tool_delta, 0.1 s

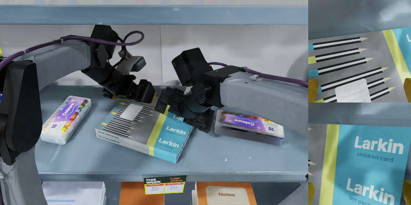R 70 468 571, -19 79 59, 91 36 -18, 93. L -47 450 629, 56 76 31, 75 -32 -57, 92. Camera 510, 0 60 80, 100 0 0

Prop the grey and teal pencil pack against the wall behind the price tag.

R513505500498500499500 L514491486501497498501
